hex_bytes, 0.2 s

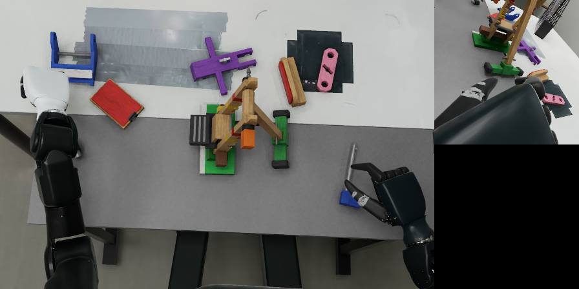R 253 1016 220, -79 35 50, 31 -48 82, 23, tips -12 73 196, -5 115 195, -15 81 136, -37 91 130, -58 103 126. L -344 1089 407, -7 97 24, -10 -24 96, 26, tips 18 59 193, 27 138 187, 33 95 136, 54 101 128, 77 112 122. Camera 1140, 0 96 26, 100 0 0

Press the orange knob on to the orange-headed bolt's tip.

800800800800800800AF98008008008008008008008008008008008008008008008187E97FB800800800FFF800800800800800800800800800800800800800800800
